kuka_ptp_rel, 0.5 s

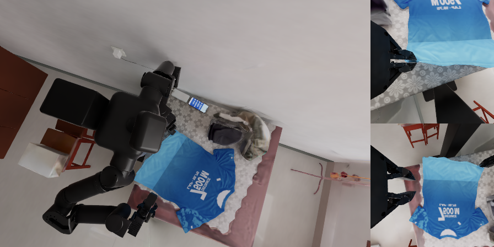R joints 70 -39 -55 -155 19 26 86, 151 -382 302, 3 10 -99, 99 -16 2, 38. L joints 4 48 -81 -137 -74 62 -65, 90 84 102, 8 -17 -98, -93 33 -13, 8. Camera 241 -42 1406, -6 17 -98, 94 34 1

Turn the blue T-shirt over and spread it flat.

R: PTP_REL {A1 1.77, A2 -0.93, A3 -1.14, A4 -0.13, A5 -1.22, A6 0.67, A7 -1.48}
R: GRIP(39.0)
L: PTP_REL {A1 5.02, A2 -0.77, A3 1.18, A4 6.52, A5 2.27, A6 -3.51, A7 11.91}
L: GRIP(0.0)
